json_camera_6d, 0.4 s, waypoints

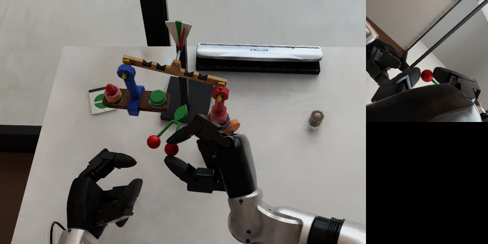R -16 38 587, -98 -15 13, 10 -94 -32, 18, tips -12 65 124, -13 93 122, -48 37 56. L -74 75 627, 76 -56 -33, -29 -74 60, 28, tips 23 67 122, 26 103 127, 51 42 48. Camera 708, -4 -50 -87
{"right": {"position": [-0.016, 0.038, 0.587], "rotation": [-0.171, 0.296, -0.940, 0.104, -0.943, -0.316], "gripper": 0.018, "thumb": [-0.012, 0.065, 0.124], "index": [-0.013, 0.093, 0.122], "middle": [-0.048, 0.037, 0.056]}, "left": {"position": [-0.074, 0.075, 0.627], "rotation": [0.583, 0.362, 0.727, -0.291, -0.742, 0.603], "gripper": 0.028, "thumb": [0.023, 0.067, 0.122], "index": [0.026, 0.103, 0.127], "middle": [0.051, 0.042, 0.048]}}

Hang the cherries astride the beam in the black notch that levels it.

{"right": {"position": [-0.020, -0.002, 0.575], "rotation": [-0.503, 0.512, -0.696, -0.107, -0.836, -0.538], "gripper": 0.010, "thumb": [-0.012, 0.065, 0.124], "index": [-0.013, 0.093, 0.122], "middle": [-0.048, 0.037, 0.056]}, "left": {"position": [-0.102, 0.078, 0.630], "rotation": [0.347, 0.425, 0.836, -0.198, -0.838, 0.508], "gripper": 0.035, "thumb": [0.022, 0.068, 0.122], "index": [0.026, 0.102, 0.127], "middle": [0.051, 0.043, 0.048]}}
